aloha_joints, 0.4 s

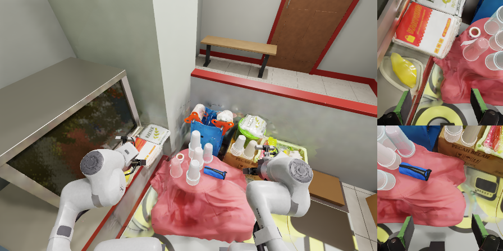R joints -3 -63 -6 -161 -3 124 -5, 344 -296 379, 46 1 -89, 2 -100 0, 88. L joints 5 -63 6 -159 0 126 9, 354 308 404, 51 -1 -86, 3 -100 2, 88. Camera -47 26 1111, 69 2 -73, 4 -100 1
[0.094, -1.097, 0.098, -2.778, -0.003, 2.200, 0.149, 1.00, -0.044, -1.102, -0.111, -2.813, -0.058, 2.170, -0.092, 1.00]

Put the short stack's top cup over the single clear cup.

[0.094, -1.097, 0.098, -2.778, -0.003, 2.200, 0.149, 1.00, 0.095, -0.903, -0.185, -2.777, -0.035, 2.331, -0.245, 1.00]
